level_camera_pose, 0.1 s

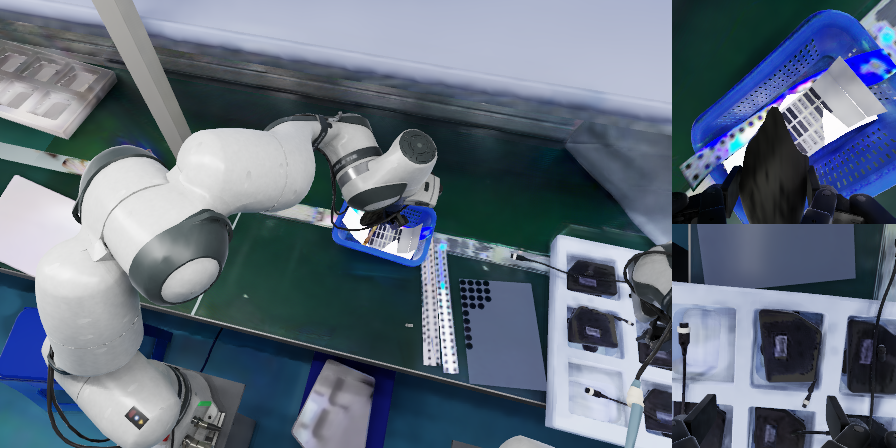R 621 875 257, 0 100 1, 18 -1 98, 89. L 109 924 539, -8 98 20, 52 21 -83, 57. Camera 1076, 0 88 48, 100 0 0
R655719314500600501518499598089 L527731385492598520552521417057

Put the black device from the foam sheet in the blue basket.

L531731385491598520546522414017
